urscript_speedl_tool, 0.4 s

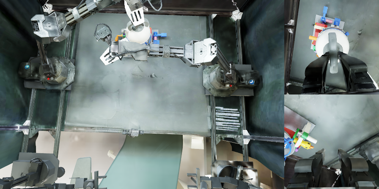R -141 832 355, -32 91 27, -75 -7 -66, 27. L -14 729 471, 24 97 8, 30 1 -96, 17. Camera 1016, 0 98 18, 100 0 0

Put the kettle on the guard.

speedl(in_tool([0.000, 0.000, 0.000, 0.00, 0.00, 0.00]), a=5) # right
rq_move(145) # right
speedl(in_tool([0.001, 0.002, 0.017, 0.00, -0.01, 0.01]), a=5) # left
rq_move(255) # left
